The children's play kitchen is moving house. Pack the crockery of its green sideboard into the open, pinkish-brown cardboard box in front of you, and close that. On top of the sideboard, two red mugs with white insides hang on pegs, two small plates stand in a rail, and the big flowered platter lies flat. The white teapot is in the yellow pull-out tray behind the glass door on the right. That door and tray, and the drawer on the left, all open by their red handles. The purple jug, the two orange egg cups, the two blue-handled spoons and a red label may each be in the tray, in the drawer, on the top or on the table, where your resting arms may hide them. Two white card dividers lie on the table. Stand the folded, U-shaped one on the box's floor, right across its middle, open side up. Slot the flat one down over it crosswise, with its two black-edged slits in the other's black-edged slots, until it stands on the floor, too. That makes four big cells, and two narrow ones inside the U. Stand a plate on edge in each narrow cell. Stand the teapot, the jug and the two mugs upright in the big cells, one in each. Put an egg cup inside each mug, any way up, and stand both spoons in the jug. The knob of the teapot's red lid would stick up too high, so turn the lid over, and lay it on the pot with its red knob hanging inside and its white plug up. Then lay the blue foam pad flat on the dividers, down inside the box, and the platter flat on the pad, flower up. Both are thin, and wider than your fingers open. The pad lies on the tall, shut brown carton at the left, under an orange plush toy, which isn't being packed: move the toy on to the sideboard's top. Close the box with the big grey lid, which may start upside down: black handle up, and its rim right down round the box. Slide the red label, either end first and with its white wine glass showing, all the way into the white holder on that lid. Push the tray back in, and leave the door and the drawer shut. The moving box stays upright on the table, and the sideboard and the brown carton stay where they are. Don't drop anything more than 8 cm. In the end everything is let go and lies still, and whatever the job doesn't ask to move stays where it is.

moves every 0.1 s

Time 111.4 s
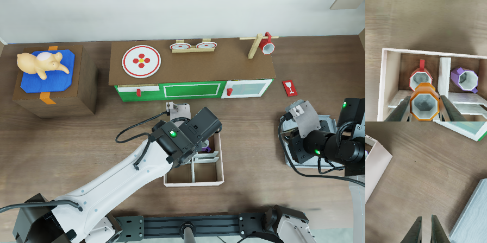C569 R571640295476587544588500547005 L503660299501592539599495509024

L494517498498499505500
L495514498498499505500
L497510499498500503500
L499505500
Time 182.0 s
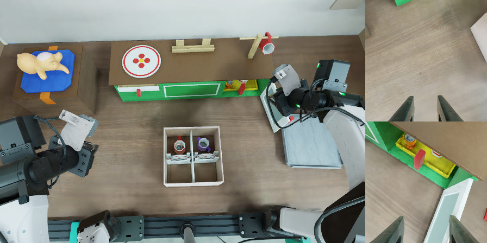C569 R575657335475580555584489553036 L445642288520587545592499461019

R481509508502517506500
R482513507501519506500
R483515514505521506500
R480522514505521507500
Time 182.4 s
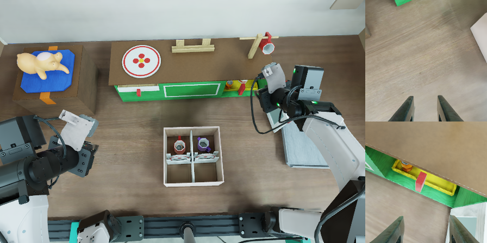C569 R567660341480573565591490539036 L445642288520587545592499461019

R484528512502522507500
R489533511500523507500
R492534511501522506500
R496534510502523506500
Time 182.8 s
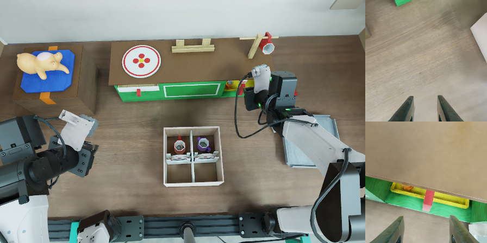C569 R561668347487567573597495522036 L445642288520587545592499461019

R499533509502522506500
R502526504500517504500
R504521505499512502500
R504515509499508501500
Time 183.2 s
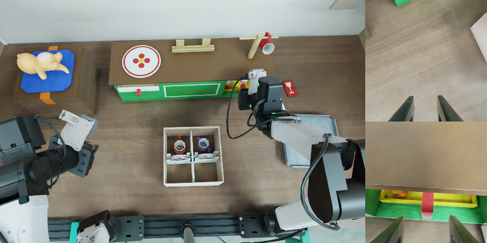C569 R561676350494566575600500508036 L445642288520587545592499461019

R502514511499505500500
R500509512500503500500
R500500516503502500500
R500496516504502500500
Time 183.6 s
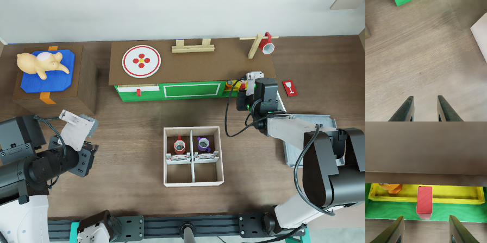C569 R562682351495568573600500506036 L445642288520587545592499461019

R500497515503502499500
R500499514502502499500
R500499514503502499500
R501497512503502499500
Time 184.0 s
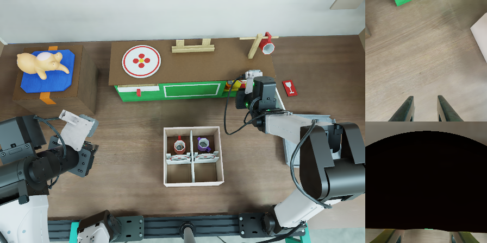C569 R561683353496568574600500506036 L445642288520587545592499461019

R501495510503502499500
R501494509503502500500
R501493509503502500500
R501494508
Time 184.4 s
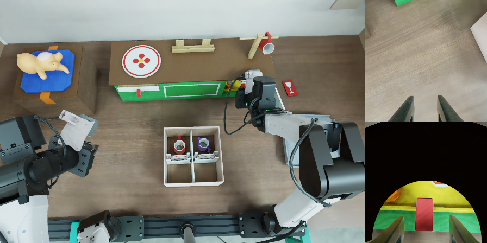C569 R561683354496567574600500506036 L445642288520587545592499461019

R500494508
R501495506
R501497503
hold
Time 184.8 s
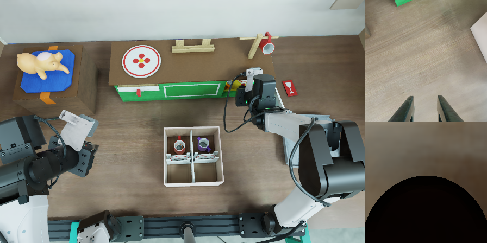C569 R562682356497566575600500504036 L445642288520587545592499461019

hold
hold
hold
hold
R499500500500499500495
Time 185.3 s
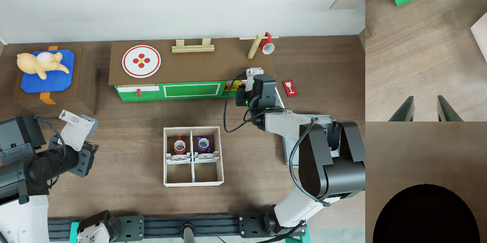C569 R562682356497566575600500504034 L445642288520587545592499461019

R499500500500499500495
R499500500500499500490
R499500500500499500490
R499500500500499500490
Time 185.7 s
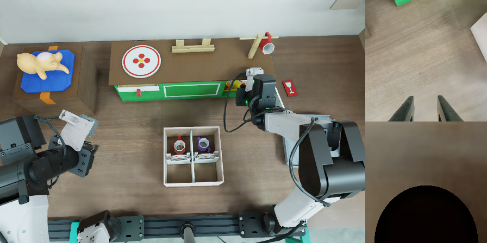C569 R562682356497566575600500504021 L445642288520587545592499461019

R499500500500499500490
R500500500500500500490
R502500500500500499492
R503500500500501499494
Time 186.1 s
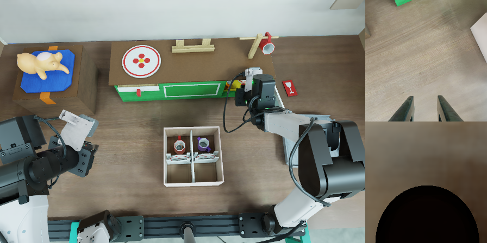C569 R561682356496566575600501505012 L445642288520587545592499461019

R502500500500501499495
R502500500500501499495
R502501485499501499505
R502501470498501499500
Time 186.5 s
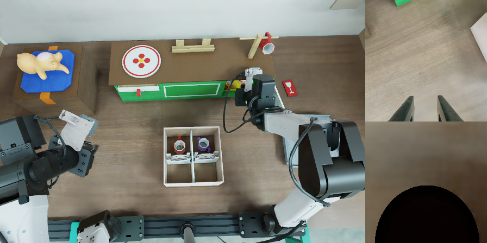C569 R561682355496566575600500505012 L445642288520587545592499461019

R503501467497501499500
R504502460496501499500
R504502455496500499500
R504502454496500499500
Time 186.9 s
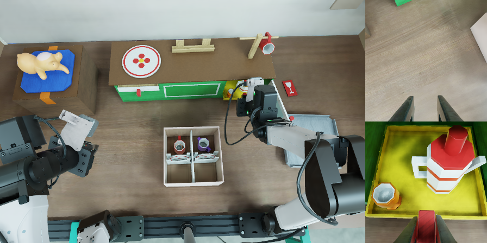C569 R562682344497567574600500505012 L445642288520587545592499461019

R504502453496500500500
R503502454496500500500
R503502456496500499500
R503502468497500499500
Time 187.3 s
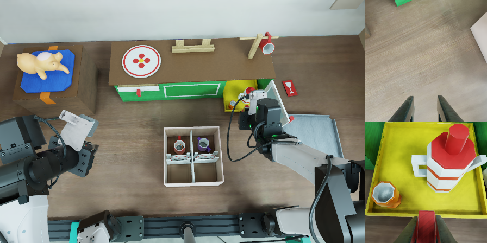C569 R562682332497570572600500505012 L445642288520587545592499461019

R503502473497501500500
R503502475
R503502474
R503502477498500500500
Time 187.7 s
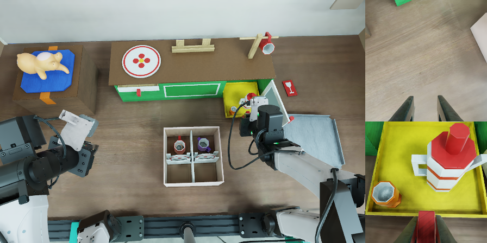C569 R562682327497571571600500505012 L445642288520587545592499461019

R502502480
R502502481
R502502481
R502502482498501499500
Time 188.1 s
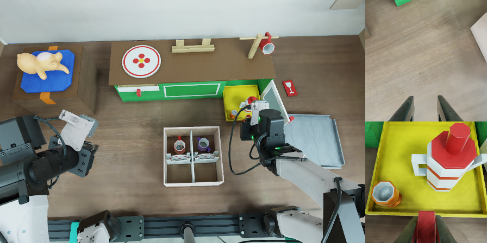C569 R563682324497571570600500505012 L445642288520587545592499461019

R502502483
R502502486
R502501488
R502502490
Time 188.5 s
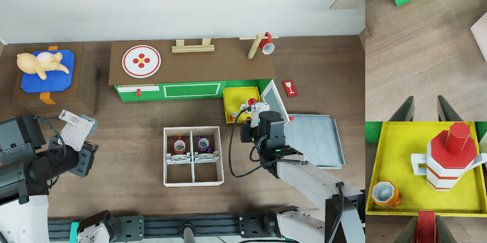C569 R563682322497572569600500505012 L445642288520587545592499461019

R502501491
R502502491
R502501491
R502501493
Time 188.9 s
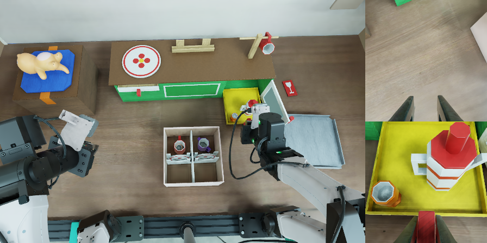C569 R563682320497572569600500504012 L445642288520587545592499461019

R502501496
R501501498
R501501499
R501501499
R501501499
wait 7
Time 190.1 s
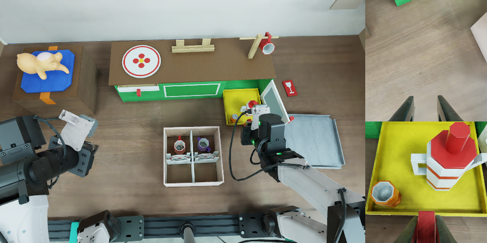C569 R563682319497572569600500504012 L445642288520587545592499461019

R501501499500500500522
R501501499500500500522
R499500500500499501513
R496498502500498502500
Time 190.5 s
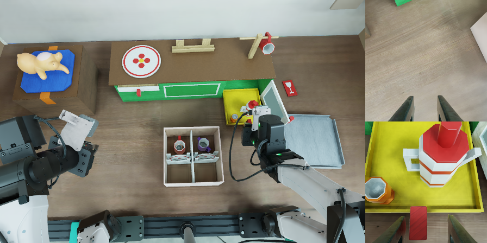C569 R564683319501573569600497502033 L445642288520587545592499461019

R495498502500497503500
R495498502501497503500
R495482496501498502500
R497467490
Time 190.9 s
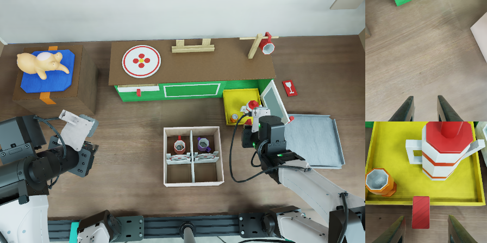C569 R564682315500575566600497504033 L445642288520587545592499461019

R498458494500504503500
R497456505501510504500
R496463512498516506508
R498469514495521506508
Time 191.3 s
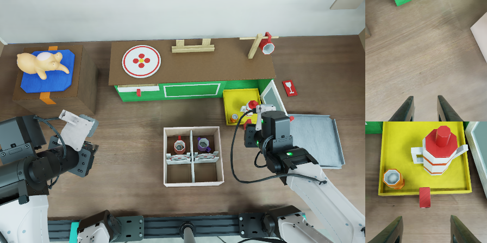C569 R563672313502579561600500497039 L445642288520587545592499461019

R500470520494524506508
R500473523494525505505
R500475526494526505507
R500477527494526505505
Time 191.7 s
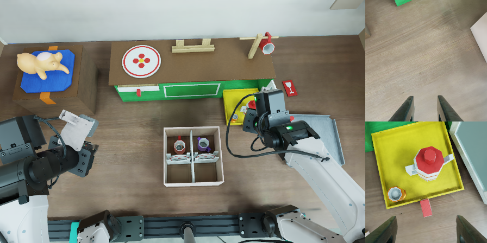C569 R563664318511586549597502475049 L445642288520587545592499461019

R501480528494527505507
R501483528494527505505
R500488527494526505506
R500493525493526505500
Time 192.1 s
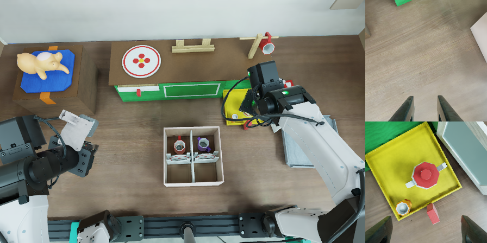C569 R563659325518592535588501453057 L445642288520587545592499461019

R502500521493526505500
R503506519493526505500
R504510515496519503500
R505511513499513502500
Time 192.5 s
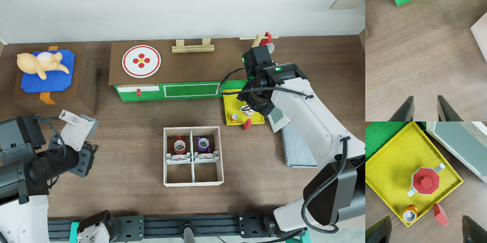C569 R563661329521595523577499436058 L445642288520587545592499461019

R504510509500507502500
R504510509501505501500
R504511509500504501500
R504515506499503500500
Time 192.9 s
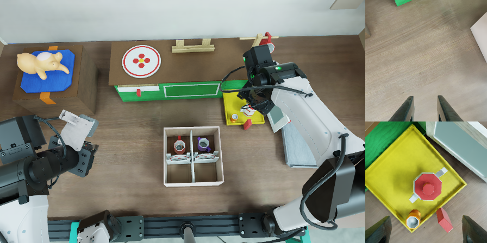C569 R564662331520595525575501434058 L445642288520587545592499461019

R505516504498503500500
R504515502498502500500
R504514499497502500500
R503513499497502499500
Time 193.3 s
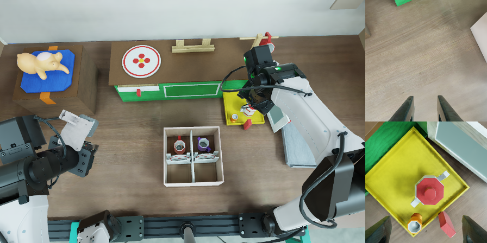C569 R564662332520595526575502433058 L445642288520587545592499461019

R503512499497502499500
R503512500497502499500
R503512500497502499500
R503510500497502499500
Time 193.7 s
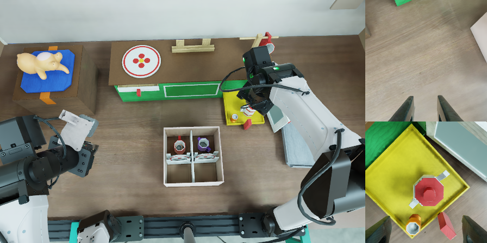C569 R564665332520595523574500433058 L445642288520587545592499461019

R502505499
R502501500
hold
hold
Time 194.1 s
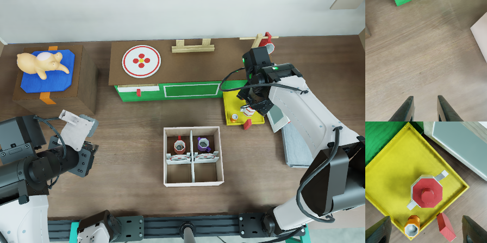C569 R565666332521595522574500432058 L445642288520587545592499461019

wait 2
R503510503
R505519505501500500500
R505519503
R505520500
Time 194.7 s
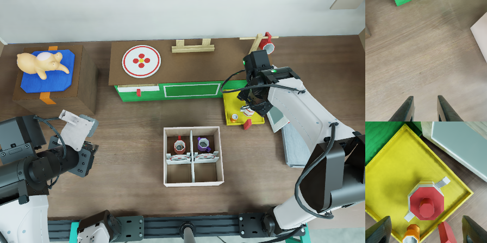C569 R566670333521595523572501431058 L445642288520587545592499461019

R503517502
R503517502
R502513500499497499500
R501510501499497500500
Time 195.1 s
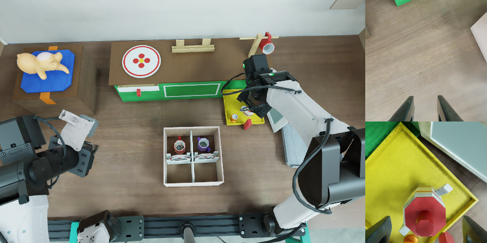C569 R567675334521595523572501431058 L445642288520587545592499461019

R501509502
R502510502
R501511501
R500511501
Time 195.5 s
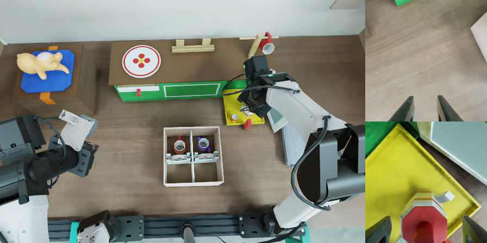C569 R568677335521595523572501431058 L445642288520587545592499461019

R500510501
R499507500
R499504499
R498502499
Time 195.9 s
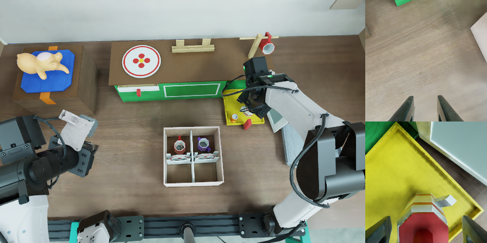C569 R569679335522595523572500431058 L445642288520587545592499461019

R498502499
R498502500500498500495
R498501500500498500495
R498501500500498500490
R498501500500498500490
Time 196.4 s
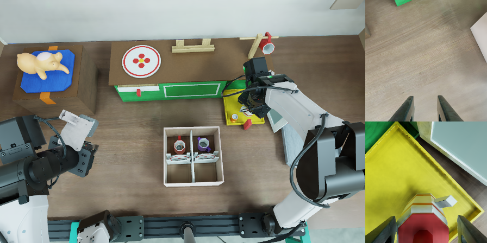C569 R569680335521595523573500432047 L445642288520587545592499461019

R498500500500499501490
R498500499500499501490
R498500499500500501490
R499500499500500500490
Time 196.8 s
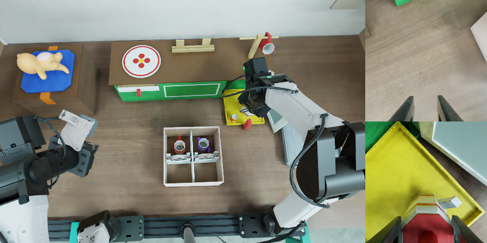C569 R569680335521595523574500432040 L445642288520587545592499461019

R499500499500500500495
R499500499500500500495
R500500499500500500495
R500500499500500500505
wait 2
R500489500503500501500
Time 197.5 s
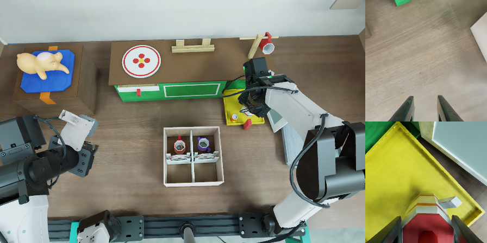C569 R569680335521595524574500432040 L445642288520587545592499461019

R500478500506500502500
R499465501506500501500
R498453505507500501500
R493444505507494501500
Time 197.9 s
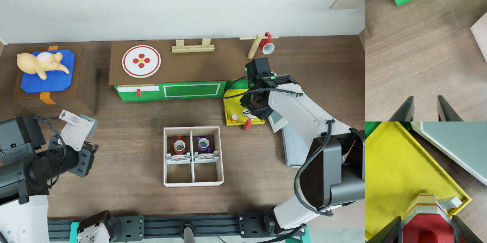C569 R569676331521596521574499433040 L445642288520587545592499461019

R487438506508488502500
R480442497507485502500
R474449489506484502500
R472456484505484502500
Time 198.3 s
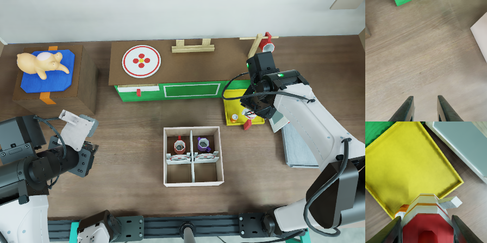C569 R564664326517596523582500443040 L445642288520587545592499461019

R472460481505486502500
R472464478505487502500
R473468475504489502500
R474472472503490501500
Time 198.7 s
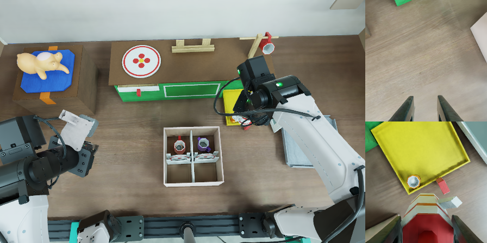C569 R554655318512596525590501456040 L445642288520587545592499461019

R475476470502491501500
R475478470503492501500
R476479469503493501500
R476479469503493502500
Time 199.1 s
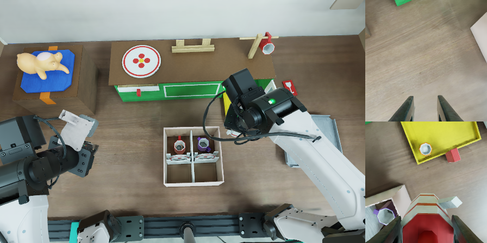C569 R545651306509597525595500468040 L445642288520587545592499461019

R477480470503494502500
R477481469502494502500
R477483468502494501500
R477483469502494502500
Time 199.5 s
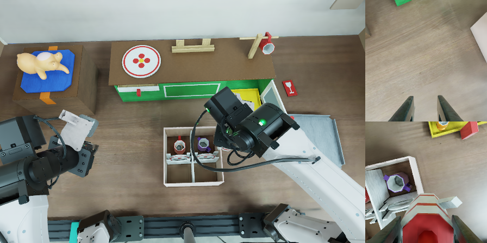C569 R536648295505597523598500479040 L445642288520587545592499461019

R476484470503494502500
R476486470503493503500
R476487470502492503500
R486487481503496503500
